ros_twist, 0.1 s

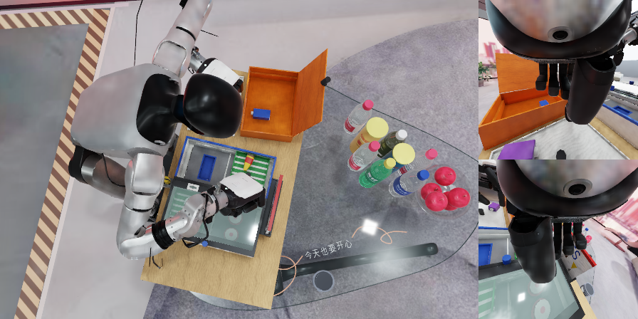R 223 -123 296, 12 -27 -95, 53 83 -17, 30, tips 6 91 209, -10 169 199, -14 78 131, -32 79 122, -52 87 116. L 123 172 265, 2 -48 -88, -78 54 -31, 43, tips -55 -88 193, -71 -180 185, -50 -79 119, -66 -79 108, -83 -83 96. Camera 234 -315 1457, -4 27 -96, 99 16 0

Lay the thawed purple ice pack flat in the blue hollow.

right_twist: {linear: {x: 0.000, y: 0.000, z: 0.000}, angular: {x: 0.00, y: 0.00, z: 0.00}}
right_gripper: {position: 0.037}
right_thumb: {thumb_x: 0.000, thumb_y: 0.000, thumb_z: 0.000}
right_index: {index_x: 0.000, index_y: 0.000, index_z: 0.000}
right_middle: {middle_x: 0.000, middle_y: 0.000, middle_z: 0.000}
right_ring: {ring_x: 0.000, ring_y: 0.000, ring_z: 0.000}
right_little: {little_x: 0.000, little_y: 0.000, little_z: 0.000}
left_twist: {linear: {x: -0.017, y: 0.110, z: 0.006}, angular: {x: 0.27, y: 0.13, z: 0.38}}
left_gripper: {position: 0.043}
left_thumb: {thumb_x: 0.000, thumb_y: 0.000, thumb_z: 0.000}
left_index: {index_x: 0.000, index_y: 0.000, index_z: 0.000}
left_middle: {middle_x: 0.000, middle_y: 0.000, middle_z: 0.000}
left_ring: {ring_x: 0.000, ring_y: 0.000, ring_z: 0.000}
left_little: {little_x: 0.000, little_y: 0.000, little_z: 0.000}
